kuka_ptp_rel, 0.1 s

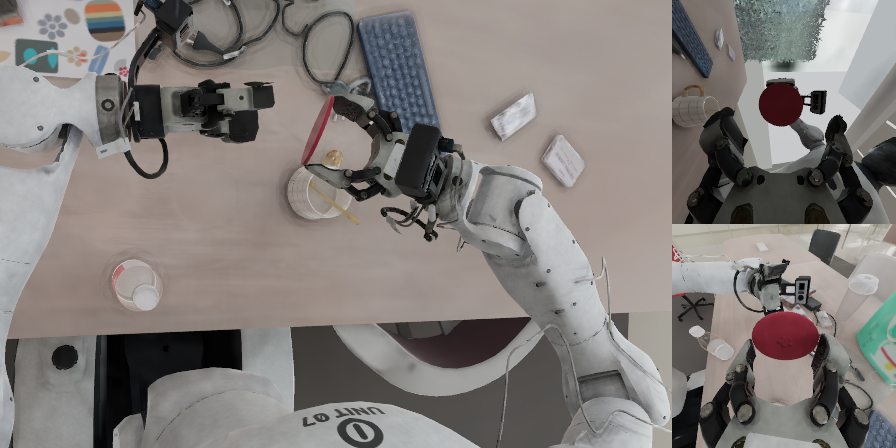R joints -66 -31 53 -116 -35 -28 14, 385 -63 267, 35 91 -23, 93 -36 -1, 81. L joints 68 -77 -72 -78 -29 -4 -71, 408 4 260, 11 -98 17, 6 18 98, 114. Camera 307 201 877, -4 -42 -91, 3 -91 42

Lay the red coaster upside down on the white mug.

R: PTP_REL {A1 -0.27, A2 -0.89, A3 0.45, A4 -0.04, A5 -0.14, A6 0.06, A7 0.74}
R: GRIP(40.9)
L: PTP_REL {A1 -0.07, A2 -0.14, A3 0.09, A4 0.24, A5 -0.37, A6 -0.03, A7 -0.15}
L: GRIP(113.6)
